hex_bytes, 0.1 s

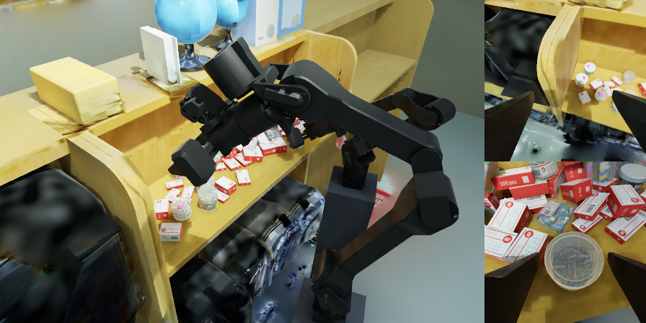R 195 652 1026, -47 64 61, 79 0 61, 76. L -95 352 491, -72 64 27, 35 1 94, 86. Camera 697, 0 60 80, 100 0 0

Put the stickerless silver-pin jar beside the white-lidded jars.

8008008008008008001DE800800800800800800000
